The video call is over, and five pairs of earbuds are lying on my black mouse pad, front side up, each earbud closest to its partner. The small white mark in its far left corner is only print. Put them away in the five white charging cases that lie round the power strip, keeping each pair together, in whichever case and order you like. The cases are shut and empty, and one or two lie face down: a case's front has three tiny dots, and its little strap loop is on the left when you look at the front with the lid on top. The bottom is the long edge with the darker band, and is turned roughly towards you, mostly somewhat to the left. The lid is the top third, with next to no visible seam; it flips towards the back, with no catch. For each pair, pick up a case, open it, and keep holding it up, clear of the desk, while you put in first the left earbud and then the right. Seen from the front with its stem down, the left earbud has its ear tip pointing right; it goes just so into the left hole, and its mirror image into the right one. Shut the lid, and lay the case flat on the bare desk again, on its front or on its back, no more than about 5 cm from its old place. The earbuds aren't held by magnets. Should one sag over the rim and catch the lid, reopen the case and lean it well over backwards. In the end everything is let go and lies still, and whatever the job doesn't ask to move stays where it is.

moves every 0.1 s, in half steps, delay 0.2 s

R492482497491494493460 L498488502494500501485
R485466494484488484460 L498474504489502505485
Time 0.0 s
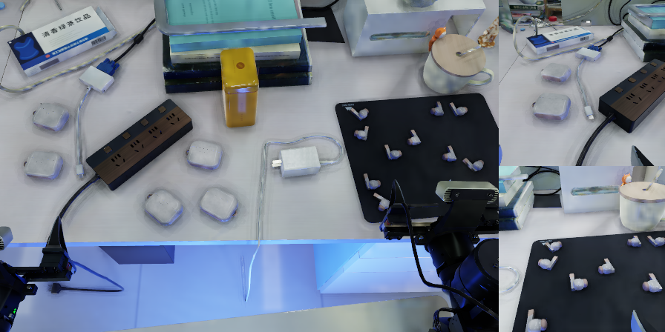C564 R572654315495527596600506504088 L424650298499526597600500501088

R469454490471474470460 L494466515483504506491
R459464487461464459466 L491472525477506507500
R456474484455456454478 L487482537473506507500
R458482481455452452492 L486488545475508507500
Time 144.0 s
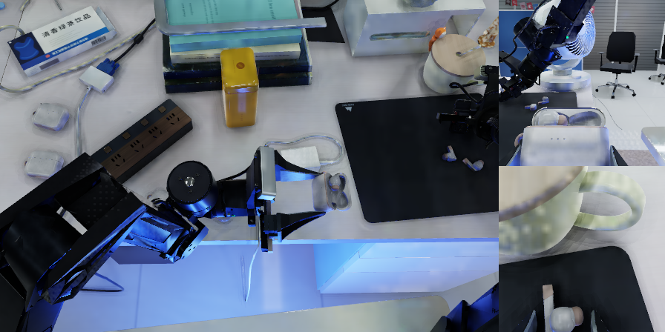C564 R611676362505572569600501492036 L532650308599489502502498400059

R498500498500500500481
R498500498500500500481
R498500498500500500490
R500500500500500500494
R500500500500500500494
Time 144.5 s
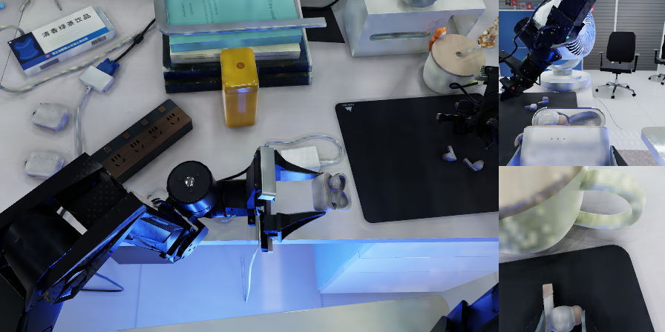C564 R610676362505572569600501492024 L532650308599489502502498400059

R500500500500500500494
R500500500500500500504
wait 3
R481478504498498498500
R463456510496496498500
R432432512493486491500
R415424506489480489500
R399434490484470484500
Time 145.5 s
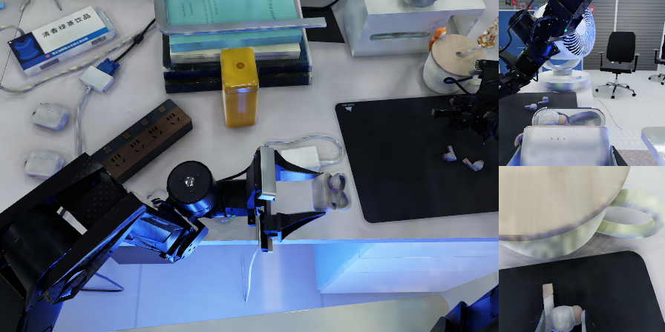C564 R603669363502573568600499497024 L532650308599489502502498400059

R396442477480464479500
R396450461477456473500
R397452453477452471500
R401456439477446471500
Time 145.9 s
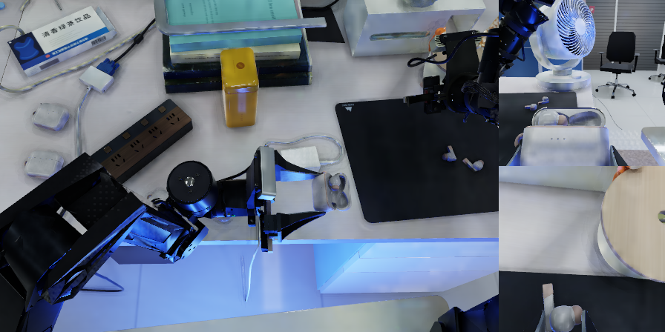C564 R582656361495580560597489522024 L532650308599489502502498400059

R404460430478444469500
R411462419478440467500
R418462411480436465500
R431464405480432465500
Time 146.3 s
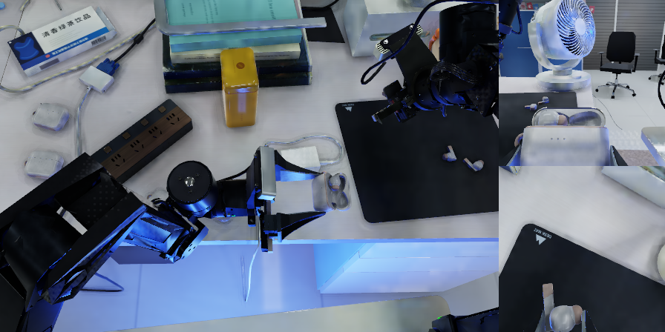C564 R562648349491588546579478558024 L532650308599489502502498400059

R438466400480430465500
R450472397480430465500
R460476396480430467500
R475486410484438470500
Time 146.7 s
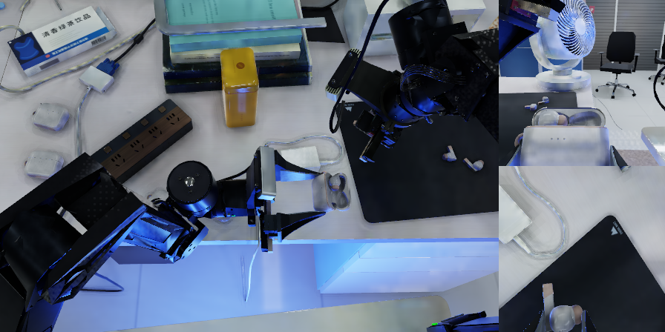C564 R548641330491595531540475588024 L532650308599489502502498400059

R481492421487446474500
R488506448492462481500
R492514467494476487500
R500514486497488492500
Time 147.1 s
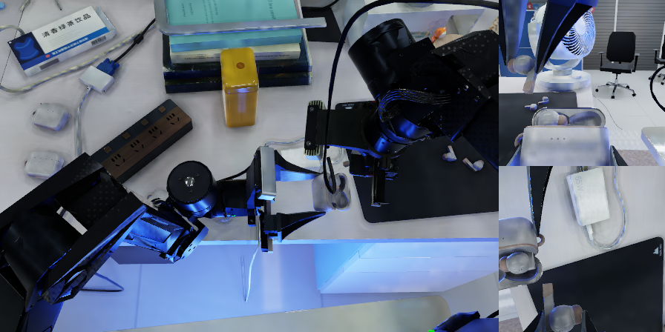C564 R543639316496598520503480598024 L532650308599489502502498400059

R503506494499496494500
R504502499
hold
R504500500
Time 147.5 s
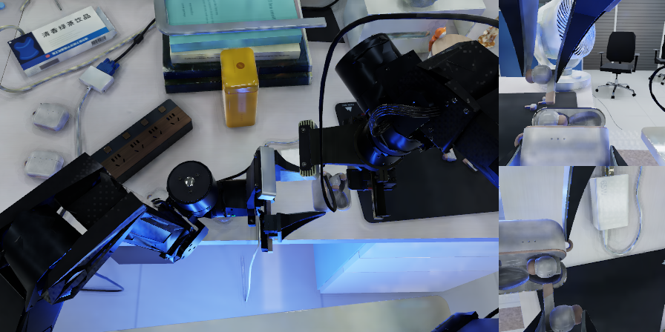C564 R542640314497598519498481598024 L532650308599489502502498400059

R504500500
hold
hold
hold
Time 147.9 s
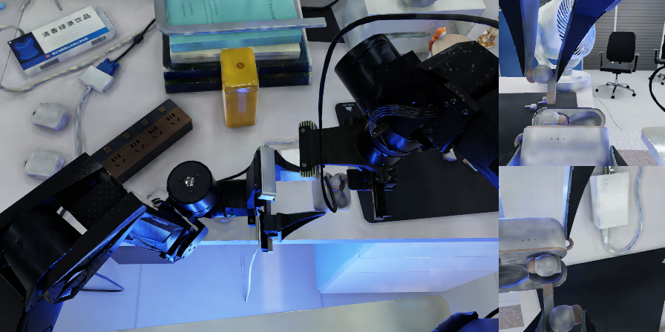C564 R543640314498598519498481598024 L532650308599489502502498400059

hold
R498504500
R494506501502500500500
R492508503
R492508503
R492508503
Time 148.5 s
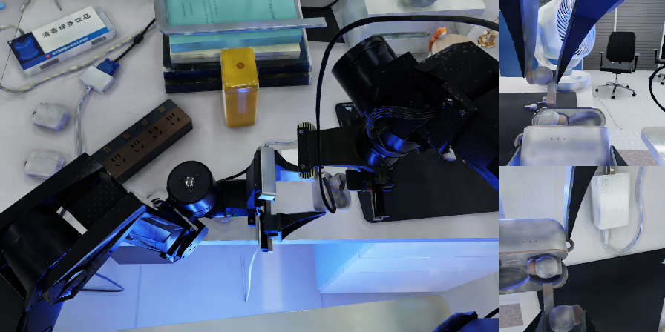C564 R542641314499598519497480598024 L532650308599489502502498400059

R492508503
R494508503
R494506503
R498504502
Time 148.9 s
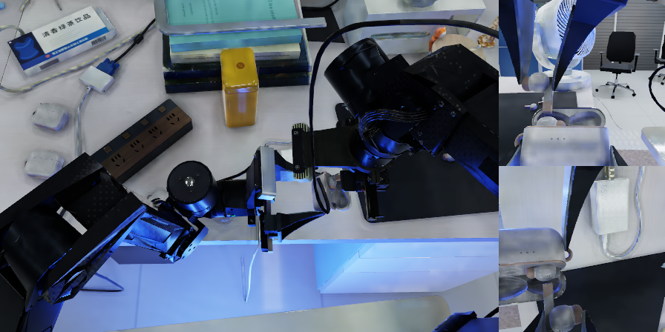C564 R540642314499598520497480598024 L532650308599489502502498400059

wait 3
R504496499
R509490495
R510490481
R508490469
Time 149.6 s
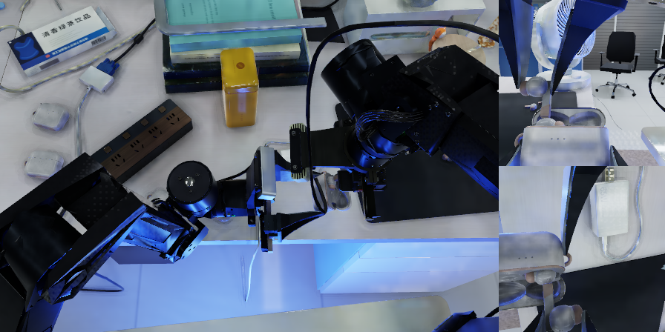C564 R540642314499598520497480598024 L532650308599489502502498400059

R503498460
R501504458
R498508469
R494510479
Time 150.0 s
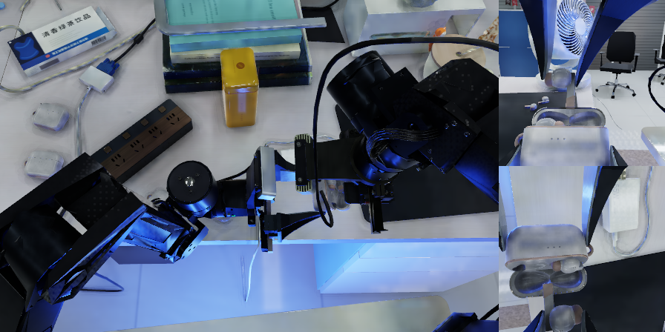C564 R541641308498598520497480598024 L532650308599489502502498400059

R495508489
R498502498
hold
hold
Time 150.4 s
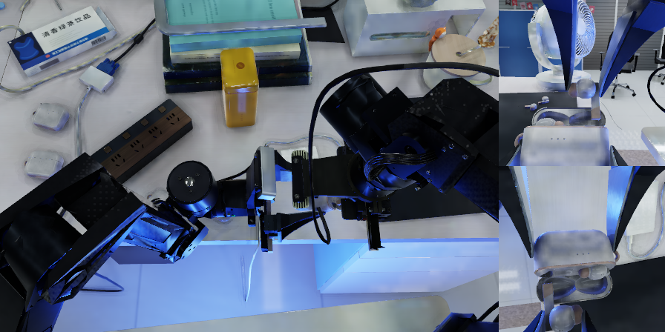C564 R540642305499598519497481598024 L532650308599489502502498400059

hold
R496500500500502504500
R494502499499504506500
R490506499499502506500
R488508499
R488508499
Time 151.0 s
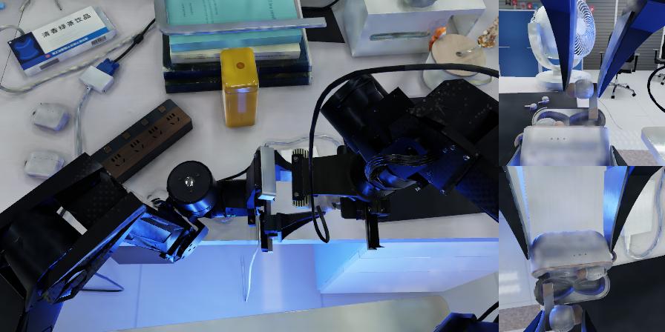C564 R540643305498598520499480598024 L532650308599489502502498400059

R490508499
R495510491
R498510486
R495508489
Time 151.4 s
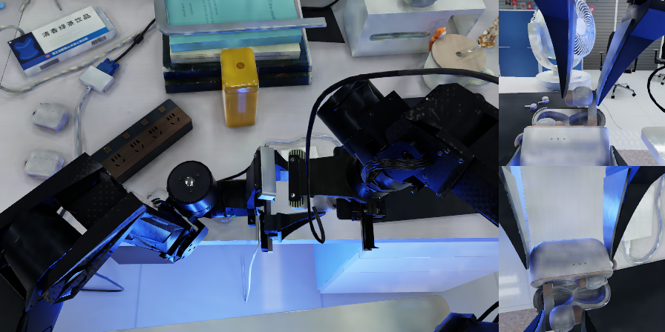C564 R539644305497598520499480598024 L532650308599489502502498400059

R491506495
R490506499
R490508499
R492508501
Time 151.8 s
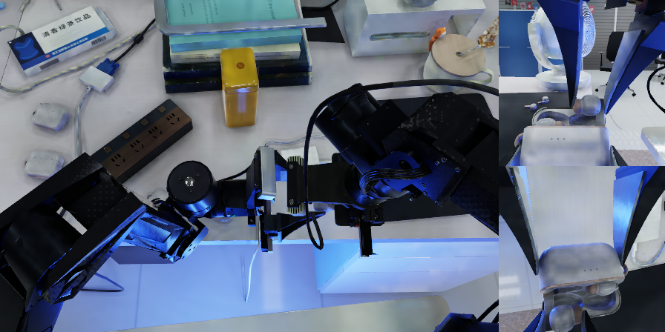C564 R538645304497598520499480598024 L532650308599489502502498400059

R492506503
R494504503
R496502501
R496500500
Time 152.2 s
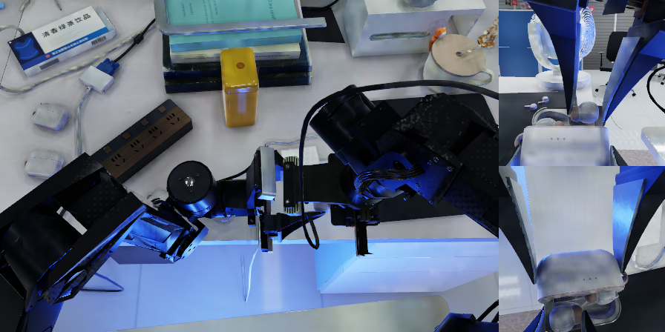C564 R537646304497598520499480598024 L532650308599489502502498400059

R496500500
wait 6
R500500498500500500514
R500500498500500500505
hold
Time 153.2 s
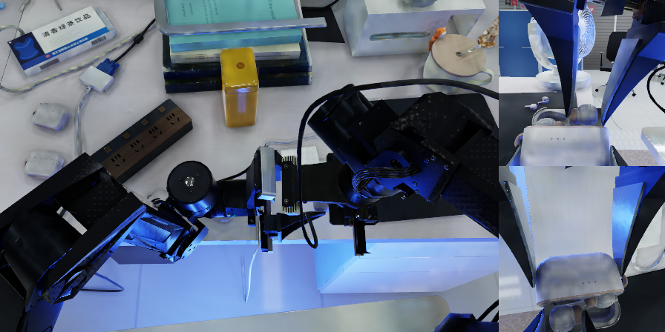C564 R537646304497598520499480598028 L532650308599489502502498400059

hold
R508490499
R516478498
R536488515475496519493
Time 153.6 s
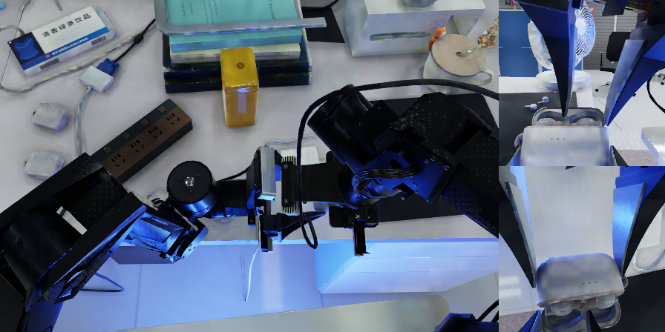C564 R537646304497598520499480598029 L532650308599489502502498400059

R549506528451492536493
R540530517463490540500
R521540494485486538500
R495536491497490524500
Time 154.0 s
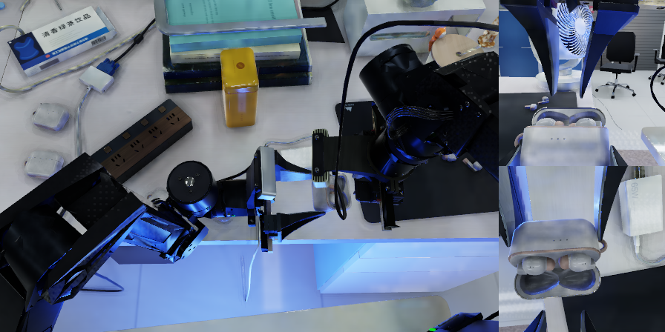C564 R546647309480598501503500600023 L532650308599489502502498400059

R480530500503494512500
R478508501501496506500
R484490500
R484476498
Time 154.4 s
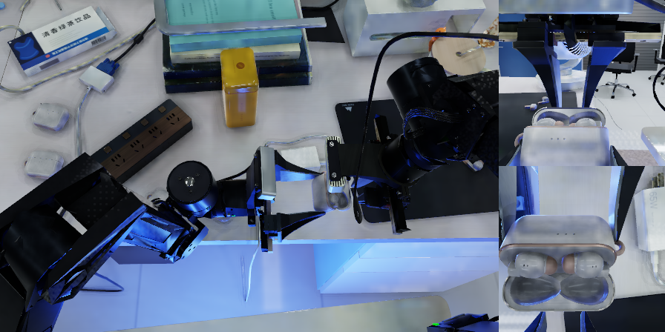C564 R544652308471596499499501600023 L532650308599489502502498400059

R480470496
R472472495497500506500 L502502496
R466476494497500506500 L502502496
R470484494
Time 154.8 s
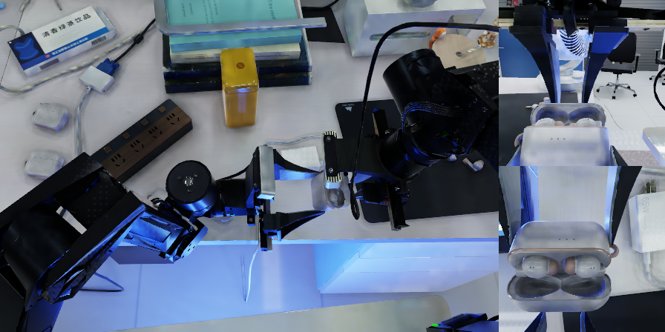C564 R542648309471596500499499600023 L532650308599489502502498400059

R472488495
R478492495
R480494496
R487498494
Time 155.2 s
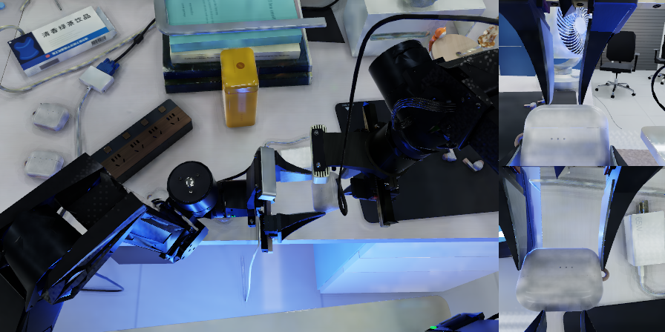C564 R538645308471596500499499600023 L532650308599489502502498400059

R489500495497498506500
R495488495496498500500
R502476496497498494500
R505482495497498494500
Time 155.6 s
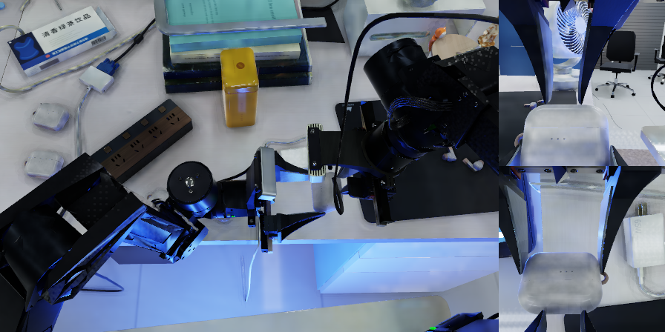C564 R538644309472596500499500600023 L532650308599489502502498400059

R507496493497500494500 L498502502
R505504495 L498504502
R504502499 L498504502
hold
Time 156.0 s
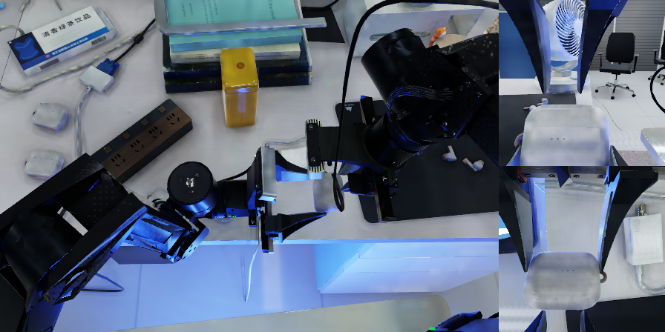C564 R538641308474597499498501600023 L532650308599488502501499400059

hold
hold
hold
hold
hold
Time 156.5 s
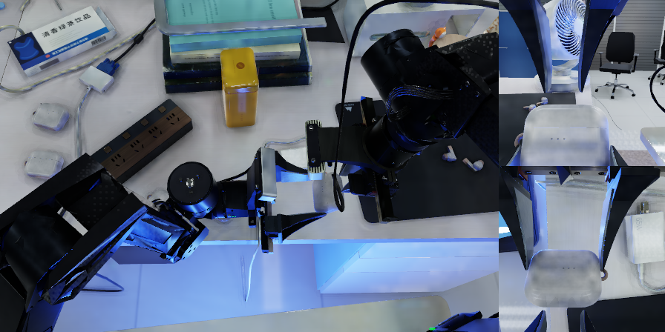C564 R538642308475597498499501600023 L532650308599489502501498400059

hold
R518490502496516501500 L493494505496496501490
R536482504492534501500 L484488512492492503490
R536480502488550503500 L484482528487484506490
R529480497485558504500 L487484543481478508490
R523482497483562504500 L487496557472468513490
R519484496483562504500 L484504565468462518490
